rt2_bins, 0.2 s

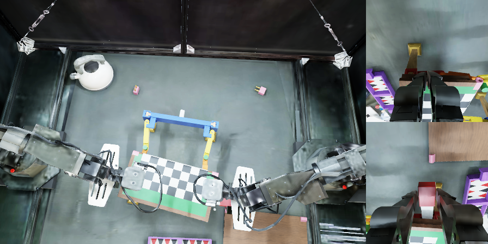R -115 -151 113, -2 24 -97, -99 10 4, 25. L -74 156 131, -2 -25 -97, 99 -13 1, 0. Camera -184 -12 924, 35 0 -94, 4 -100 1

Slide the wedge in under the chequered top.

0 130 127 129 132 128 126 255 128 128 127 128 128 128 255
